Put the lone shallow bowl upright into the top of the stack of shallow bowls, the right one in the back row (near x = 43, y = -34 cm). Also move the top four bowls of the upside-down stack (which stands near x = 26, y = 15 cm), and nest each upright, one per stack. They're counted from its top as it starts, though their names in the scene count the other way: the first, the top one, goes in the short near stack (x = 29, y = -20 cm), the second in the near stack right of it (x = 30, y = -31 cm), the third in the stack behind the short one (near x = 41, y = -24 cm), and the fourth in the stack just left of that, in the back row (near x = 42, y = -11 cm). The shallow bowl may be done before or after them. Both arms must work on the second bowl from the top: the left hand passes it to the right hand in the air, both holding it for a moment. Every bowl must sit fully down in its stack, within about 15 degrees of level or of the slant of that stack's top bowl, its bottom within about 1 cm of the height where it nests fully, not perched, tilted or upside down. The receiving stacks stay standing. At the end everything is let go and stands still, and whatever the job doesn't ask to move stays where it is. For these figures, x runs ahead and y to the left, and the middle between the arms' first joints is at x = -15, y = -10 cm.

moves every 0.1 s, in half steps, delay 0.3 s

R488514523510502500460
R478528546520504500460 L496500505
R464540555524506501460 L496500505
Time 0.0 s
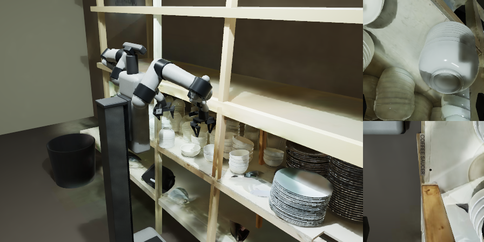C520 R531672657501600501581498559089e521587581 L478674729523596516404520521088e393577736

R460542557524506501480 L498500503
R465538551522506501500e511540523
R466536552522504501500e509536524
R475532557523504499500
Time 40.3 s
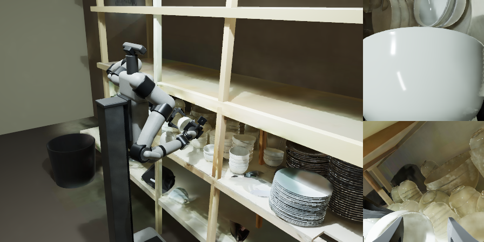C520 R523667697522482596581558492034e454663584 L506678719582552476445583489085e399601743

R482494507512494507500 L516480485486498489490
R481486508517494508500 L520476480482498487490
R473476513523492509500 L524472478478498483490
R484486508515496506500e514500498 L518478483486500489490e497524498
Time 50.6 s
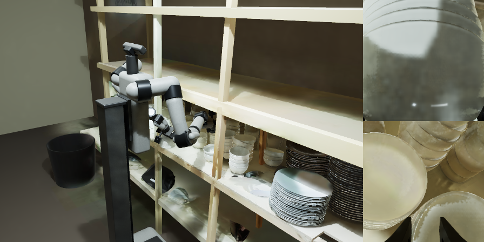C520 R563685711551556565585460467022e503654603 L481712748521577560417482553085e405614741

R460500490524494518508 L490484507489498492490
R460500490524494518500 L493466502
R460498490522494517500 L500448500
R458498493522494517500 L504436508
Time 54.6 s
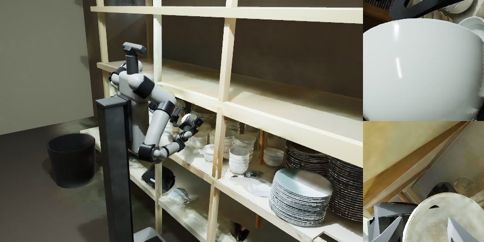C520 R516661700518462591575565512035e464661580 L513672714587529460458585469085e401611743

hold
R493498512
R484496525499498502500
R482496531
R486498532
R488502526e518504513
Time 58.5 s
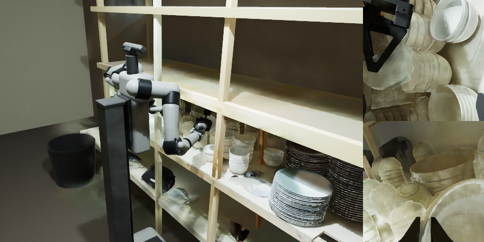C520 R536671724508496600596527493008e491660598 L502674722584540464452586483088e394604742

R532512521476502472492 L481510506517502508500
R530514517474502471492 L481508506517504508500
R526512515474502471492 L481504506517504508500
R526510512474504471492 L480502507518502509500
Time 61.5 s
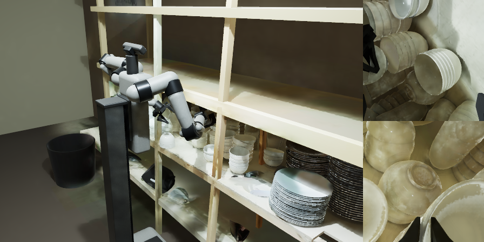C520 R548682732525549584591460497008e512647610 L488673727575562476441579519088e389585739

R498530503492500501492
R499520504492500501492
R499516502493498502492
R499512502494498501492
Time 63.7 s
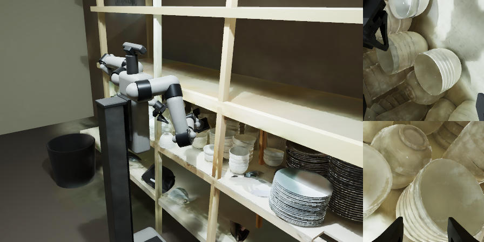C520 R542685718550550571583451475035e502653603 L488673727575562476441579519088e389585739

R477482463498514499540
R491496486500504500521e479508494
R499508494497500500510e487506498
R497506498
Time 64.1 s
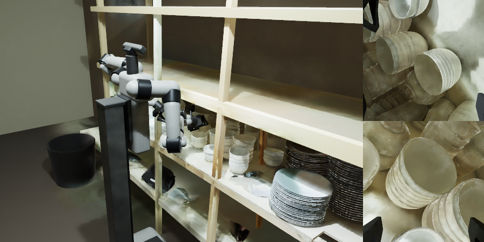C520 R535677707563548561576448461073e492659599 L488673727575562476441579519088e389585739

hold
hold
hold
hold
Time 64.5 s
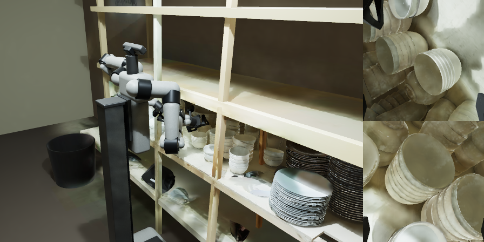C520 R534677705564548560576447461088e490660598 L488673727575562476441579519088e389585739

hold
hold
hold
hold
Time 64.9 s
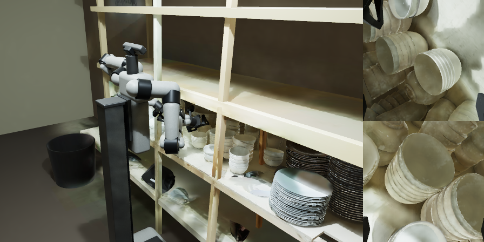C520 R534677705564548560576447461088e490660598 L488673727575562476441579519088e389585739

hold
hold
hold
hold
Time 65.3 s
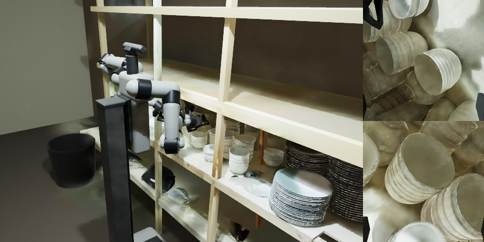C520 R535677705564548560576447461088e490660598 L488673727575562476441579519088e389585739

hold
hold
hold
hold
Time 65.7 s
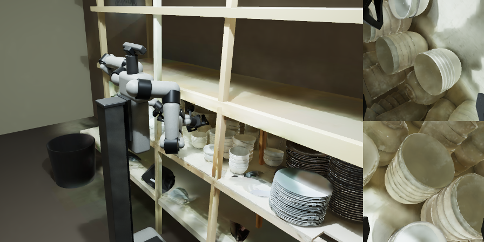C520 R535677705564548560576447461088e490660598 L488673727575562476441579519088e389585739

done
